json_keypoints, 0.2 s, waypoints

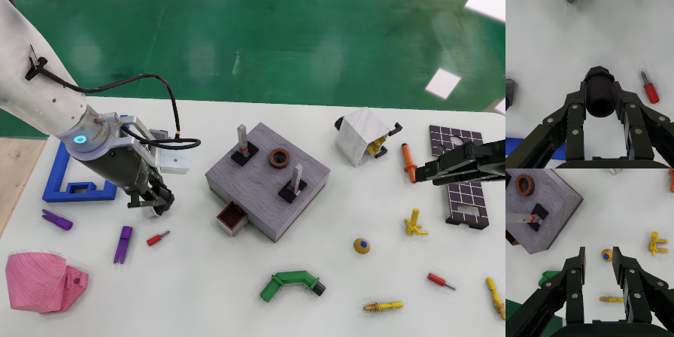R 463 -259 223, 26 36 -90, 0 -93 -37, 29. L 497 210 74, 9 -10 -99, -99 -10 -8, 28. Camera 238 -3 651, 49 4 -87, 2 -100 -3
{"right": {"points": [431.8, -302.7, 330.4, 463.0, -236.6, 232.1, 463.2, -282.0, 213.8]}, "left": {"points": [487.0, 222.1, 193.4, 473.5, 208.0, 72.6, 521.0, 212.6, 76.3]}}

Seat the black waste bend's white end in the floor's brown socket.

{"right": {"points": [431.9, -302.7, 330.4, 463.1, -236.0, 232.3, 463.2, -282.9, 213.5]}, "left": {"points": [487.2, 221.2, 194.3, 480.0, 207.4, 74.0, 515.0, 210.8, 76.7]}}
